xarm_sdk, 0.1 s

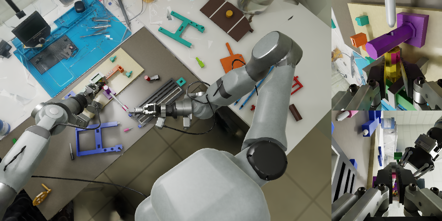R 408 4 57, 54 84 -1, 0 1 100, 9. L 564 48 64, 40 -62 -67, -14 69 -71, 19. Camera 98 34 1074, 22 -14 -96, -55 -84 0
right.set_servo_cartesian([407.7, 3.9, 57.1, 90.5, 0.2, 147.4])
right.set_gripper_position(75)
left.set_servo_cartesian([563.5, 47.6, 63.6, -133.4, 10.9, -157.5])
left.set_gripper_position(159)

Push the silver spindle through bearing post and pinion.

right.set_servo_cartesian([411.1, 3.7, 57.2, 90.6, 0.4, 147.3])
right.set_gripper_position(0)
left.set_servo_cartesian([563.6, 47.8, 63.4, -133.4, 11.0, -157.4])
left.set_gripper_position(0)
